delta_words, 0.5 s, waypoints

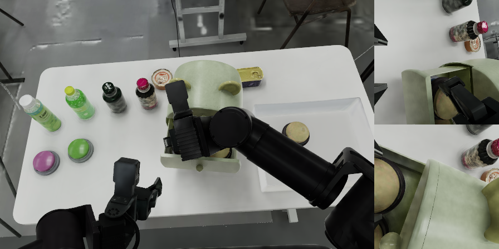R -49 739 309, -9 93 36, 97 0 24, 70. L -148 736 190, 14 73 67, 98 0 -21, 49. Camera 909, -5 90 43, 100 6 0

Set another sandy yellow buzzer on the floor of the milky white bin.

R right 5 up 70 near 4 tipaway 0 close 14 L right 0 open 1
